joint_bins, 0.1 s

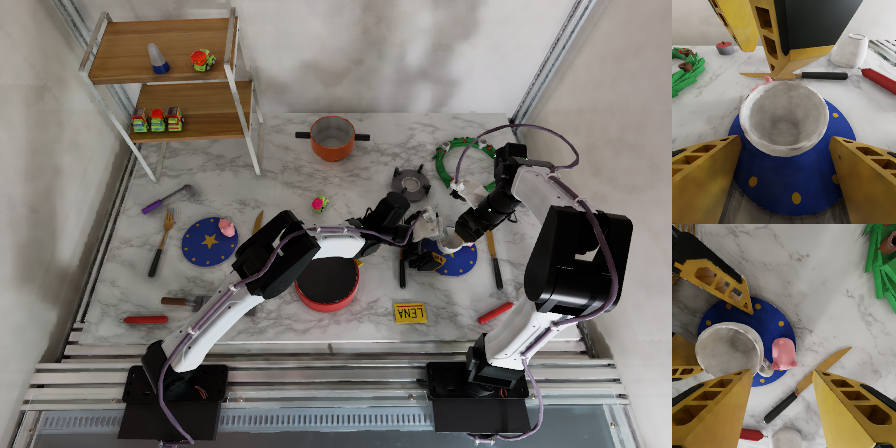R joints -9 100 69 -51 -6 -48, 333 -346 73, 13 9 -99, 62 -78 1, 55. L joints -52 151 104 19 35 17, 312 -274 23, -2 -93 -38, -100 2 1, 80. Camera -109 -6 850, 50 -1 -86, -1 -100 1

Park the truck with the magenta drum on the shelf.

128 128 128 128 128 128 155 128 127 126 128 129 128 223
